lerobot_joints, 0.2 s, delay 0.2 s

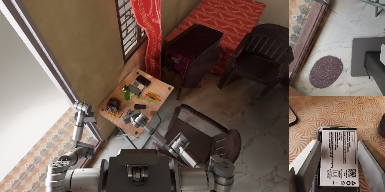R joints 143 -111 -133 -51 -1 62 23, 590 98 31, 68 21 -70, 41 -90 13, 33. L joints -117 -88 105 -109 -13 133 -22, 462 410 94, 0 -2 -100, 0 -100 2, 80. Camera -117 -25 1389, 54 0 -84, -1 -100 0
{"right_j1.pos": 142.7, "right_j2.pos": -110.9, "right_j3.pos": -133.0, "right_j4.pos": -50.5, "right_j5.pos": -1.0, "right_j6.pos": 62.1, "right_j7.pos": 23.2, "right_grip.pos": 41, "left_j1.pos": -116.8, "left_j2.pos": -87.9, "left_j3.pos": 105.4, "left_j4.pos": -108.7, "left_j5.pos": -13.0, "left_j6.pos": 133.1, "left_j7.pos": -22.0, "left_grip.pos": 100}

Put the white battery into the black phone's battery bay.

{"right_j1.pos": 145.3, "right_j2.pos": -110.0, "right_j3.pos": -134.4, "right_j4.pos": -49.8, "right_j5.pos": 6.7, "right_j6.pos": 64.2, "right_j7.pos": 23.1, "right_grip.pos": 38, "left_j1.pos": -116.8, "left_j2.pos": -87.9, "left_j3.pos": 105.4, "left_j4.pos": -108.7, "left_j5.pos": -13.0, "left_j6.pos": 133.1, "left_j7.pos": -22.0, "left_grip.pos": 100}
